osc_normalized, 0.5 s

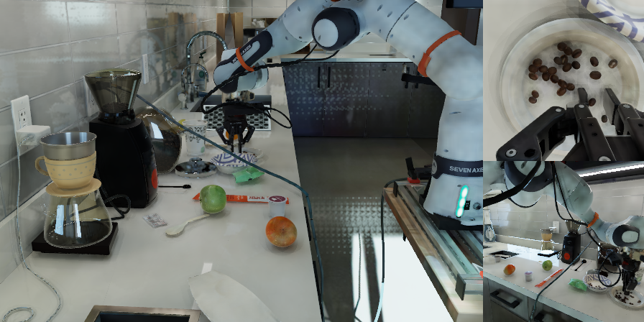R 572 -473 22, -2 2 -100, 95 32 -1, 23. Camera 437 1143 490, 7 -95 -30, -100 -7 0

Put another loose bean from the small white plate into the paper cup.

[-0.002, 0.002, -0.084, 0.007, 0.002, 0.001, 0.49]
